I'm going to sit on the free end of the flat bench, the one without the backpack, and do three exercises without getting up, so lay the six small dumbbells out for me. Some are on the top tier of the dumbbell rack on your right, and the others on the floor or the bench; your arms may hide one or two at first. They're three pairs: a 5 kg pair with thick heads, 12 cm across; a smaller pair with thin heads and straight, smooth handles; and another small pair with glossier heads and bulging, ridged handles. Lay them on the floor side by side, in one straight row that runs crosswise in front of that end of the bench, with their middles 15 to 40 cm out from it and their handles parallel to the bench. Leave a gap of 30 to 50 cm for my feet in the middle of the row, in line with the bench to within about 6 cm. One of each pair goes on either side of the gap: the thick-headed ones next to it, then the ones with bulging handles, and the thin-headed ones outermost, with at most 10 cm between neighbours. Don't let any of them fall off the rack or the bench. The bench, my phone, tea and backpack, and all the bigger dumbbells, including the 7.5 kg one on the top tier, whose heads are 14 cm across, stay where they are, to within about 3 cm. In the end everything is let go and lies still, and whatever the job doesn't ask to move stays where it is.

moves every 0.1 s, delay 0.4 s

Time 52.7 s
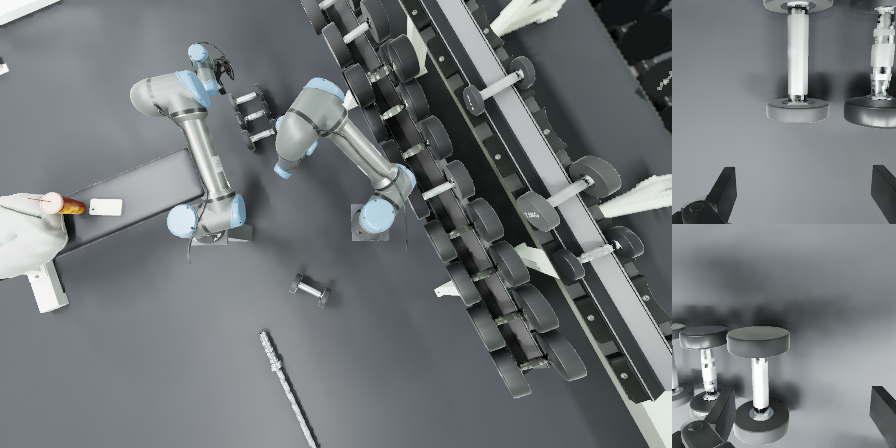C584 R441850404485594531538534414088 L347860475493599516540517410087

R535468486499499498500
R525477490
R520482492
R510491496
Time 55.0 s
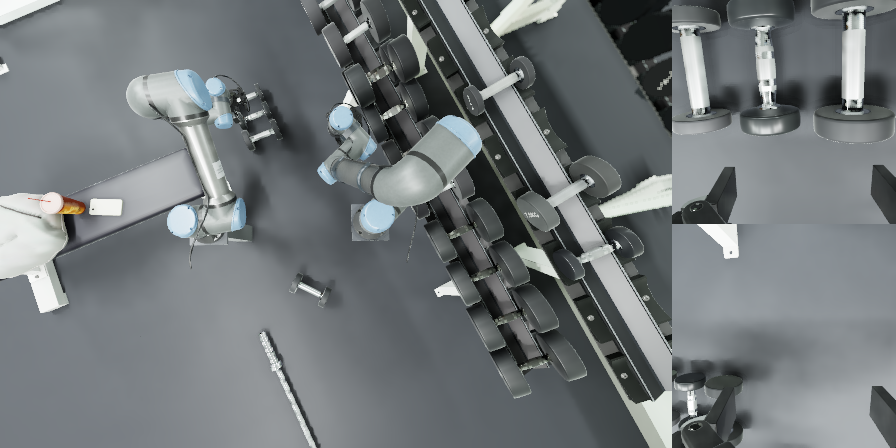C584 R505794379495597526542525413088 L371861430495599515533516407087

R564457479499500497500 L540501429498508499500
R565458478498500496500 L541501429499509499500
R566461477498500496500 L541502429498510499500
R566462476499500496500 L541502429498510500500
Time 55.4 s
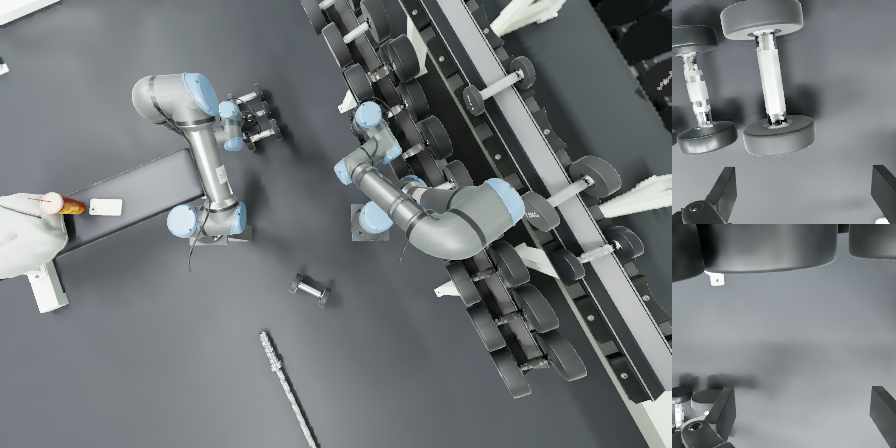C584 R526780372498597524543522413088 L385861407496599514526514404087

R566464475499500497500 L540503428498510500500
R567464473499500497500 L541502427498510500500
R566465469498500497500 L539503427498510500500
R565466466498500496500 L539503427497510500500
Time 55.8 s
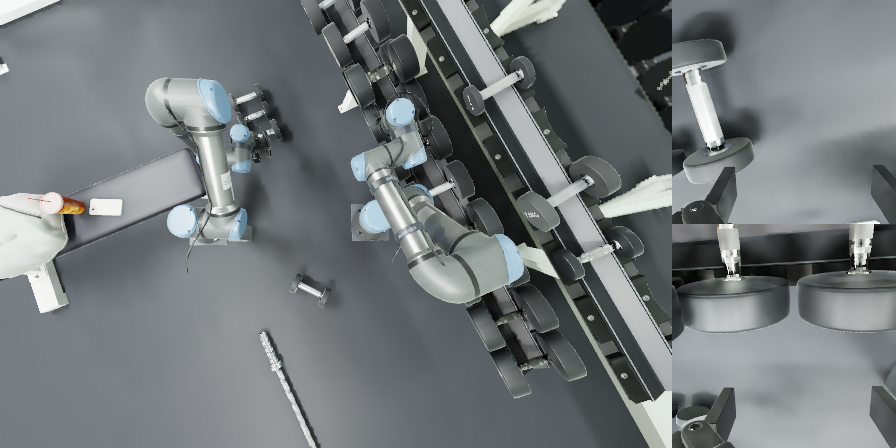C584 R550765364503598521544518412088 L400861381498599512514512402087

R562466461498500496500 L537503426498510500500
R561467459499500497500 L536502425498510501500
R556466454499500497500 L533501424498510501500
R554465452499500497500 L532501424497511501500
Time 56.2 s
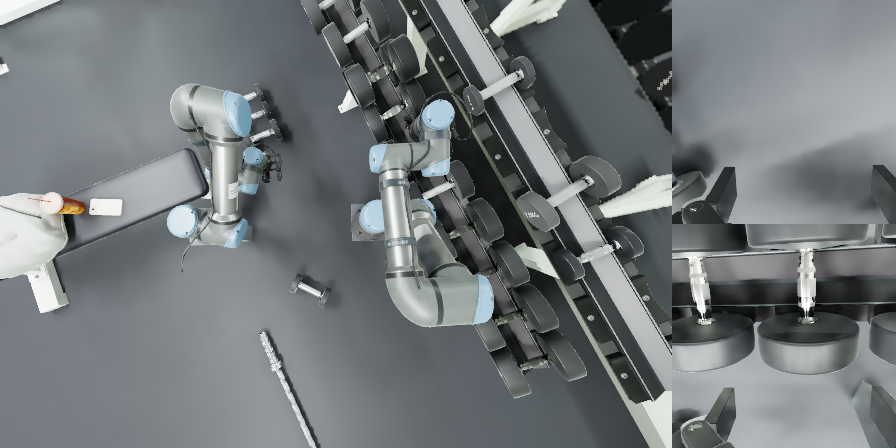C584 R575752354507598520545514412088 L416862355500599510502510401087

R551464449498500496500 L530501423497510500500
R551465448498500497500 L529501422498510500500
R549466447498500497500 L526500421498509501500
R550467446499500497500 L525500421498510501500
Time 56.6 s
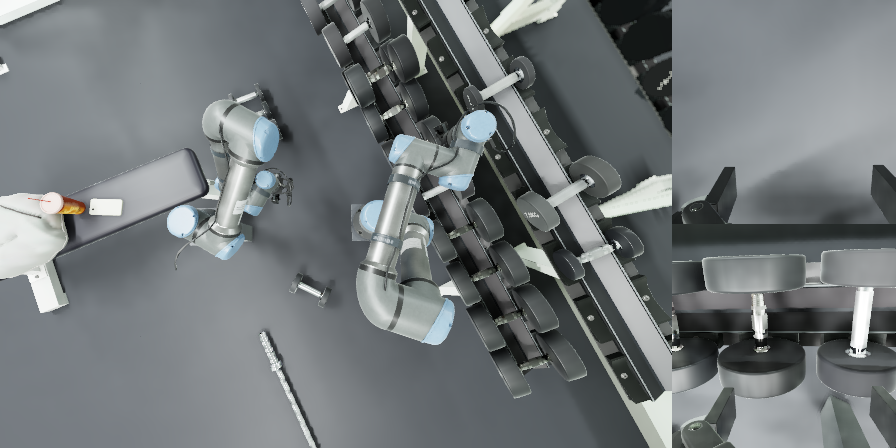C584 R597739339511598518546511412088 L430862328501600507489507401087

R551469446 L524500422498509501500
R552471446499500498500 L523500421499509500500
R554473446499500498500 L522501420499508500500
R554474446498500497500 L521501420499508500500
